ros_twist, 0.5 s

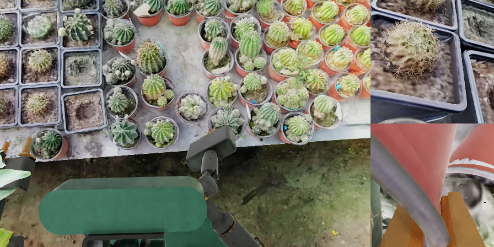R 381 -146 167, 59 -12 -80, -38 83 -41, 5. L 345 424 241, 92 -1 -38, 10 -95 28, 72. Camera 222 -56 1101, 19 -1 -98, -2 -100 0

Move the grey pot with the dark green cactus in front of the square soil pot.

right_twist: {linear: {x: -0.077, y: 0.039, z: 0.192}, angular: {x: 0.01, y: 0.00, z: 0.91}}
right_gripper: {position: 0.000}
left_twist: {linear: {x: 0.000, y: 0.000, z: 0.000}, angular: {x: 0.00, y: 0.00, z: 0.00}}
left_gripper: {position: 0.072}
